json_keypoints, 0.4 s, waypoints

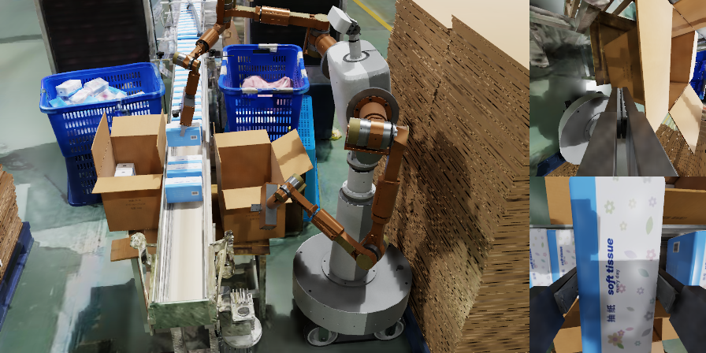R 605 -172 511, 27 -6 -96, 1 -100 6, 55. L 317 145 312, 17 -65 -74, -11 -76 64, 0. Camera 458 1622 1490, -9 -82 -56, -99 10 0
{"right": {"points": [572.3, -165.4, 626.2, 604.3, -135.1, 508.5, 604.8, -209.7, 513.1]}, "left": {"points": [296.9, 223.3, 400.7, 316.0, 137.6, 318.4, 318.2, 152.8, 305.5]}}

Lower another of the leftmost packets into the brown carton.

{"right": {"points": [532.1, -171.2, 628.9, 564.5, -160.9, 512.6, 564.8, -194.7, 514.6]}, "left": {"points": [293.2, 224.4, 397.6, 311.9, 139.1, 314.7, 314.2, 154.4, 302.0]}}
